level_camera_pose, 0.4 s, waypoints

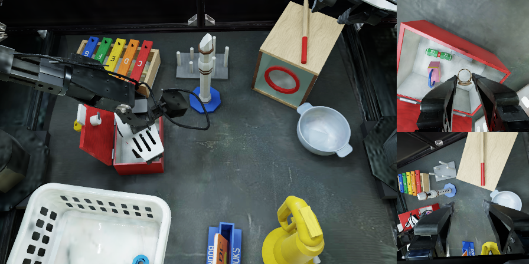R 222 439 449, -25 87 42, 92 35 -17, 45. L -134 721 323, 1 100 2, 53 1 -85, 23. Camera 770, 0 89 45, 100 1 0
R555610362475587542592535483045 L467680331501600502553501415023

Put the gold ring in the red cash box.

R556610362475587542592535484045 L465681331500600502555501416000
